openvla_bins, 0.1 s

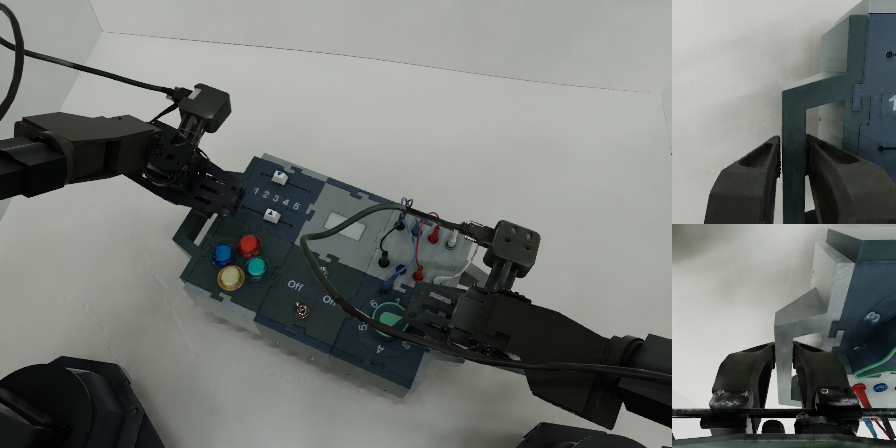R 157 131 632, 11 22 97, -91 -37 18, 14. L -177 -31 714, 10 24 97, 91 37 -19, 14. Camera 750, 0 -45 -89

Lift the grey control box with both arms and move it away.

129 122 132 128 128 128 0 129 121 132 128 128 128 0
